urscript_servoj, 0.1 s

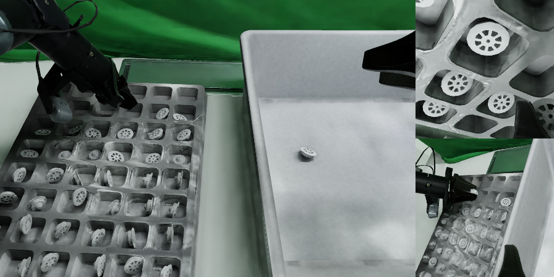R joints -6 87 -64 70 56 -47, 385 -168 240, 50 72 -48, 34 -67 -66, 47. L joints -4 130 -109 -27 57 -113, 517 185 62, 25 -41 -88, 85 52 0, 26. Camera 29 33 509, 66 1 -75, 2 -100 1
servoj([-0.1006, 1.5122, -1.1097, 1.2156, 0.9833, -0.8227]) # right
rq_move(134) # right
servoj([-0.0706, 2.2754, -1.9053, -0.4724, 0.9954, -1.9659]) # left
rq_move(188) # left

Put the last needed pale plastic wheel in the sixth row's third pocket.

rq_move(132) # right
servoj([-0.0697, 2.2793, -1.8566, -0.4983, 0.9320, -1.9249]) # left
rq_move(244) # left
